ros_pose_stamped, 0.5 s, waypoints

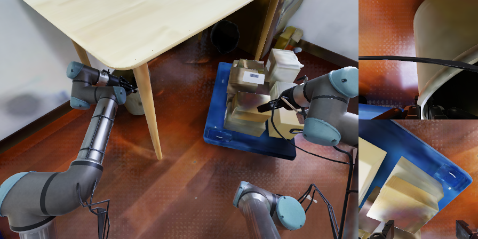R 367 -453 418, 47 -2 -88, 2 100 -1, 87. L 800 34 280, 6 -70 -71, 99 -4 12, 10. Camera 81 54 992, 52 -21 -83, -37 -93 0
right_pose: {position: {x: 0.3669, y: -0.4525, z: 0.4182}, orientation: {x: 0.010, y: 0.970, z: -0.009, w: 0.244}}
right_gripper: {position: 0.0870}
left_pose: {position: {x: 0.8000, y: 0.0339, z: 0.2804}, orientation: {x: 0.684, y: 0.624, z: -0.230, w: 0.301}}
left_gripper: {position: 0.0105}

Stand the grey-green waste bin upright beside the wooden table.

left_pose: {position: {x: 0.7219, y: 0.1880, z: 0.2873}, orientation: {x: 0.598, y: 0.706, z: -0.190, w: 0.328}}
left_gripper: {position: 0.0000}
